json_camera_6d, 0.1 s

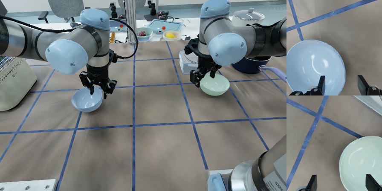R 270 -62 656, 23 59 78, 85 -51 14, 79. L -186 -6 625, -19 64 74, 96 28 1, 55. Camera 535, -3 -68 -73
{"right": {"position": [0.270, -0.062, 0.656], "rotation": [-0.475, -0.631, 0.614, 0.851, -0.508, 0.136], "gripper": 0.079}, "left": {"position": [-0.186, -0.006, 0.625], "rotation": [0.208, -0.715, 0.668, 0.959, 0.284, 0.006], "gripper": 0.055}}

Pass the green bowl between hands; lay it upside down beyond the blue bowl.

{"right": {"position": [0.276, -0.050, 0.673], "rotation": [-0.469, -0.633, 0.616, 0.854, -0.503, 0.134], "gripper": 0.039}, "left": {"position": [-0.186, -0.006, 0.625], "rotation": [0.207, -0.715, 0.667, 0.959, 0.284, 0.006], "gripper": 0.055}}
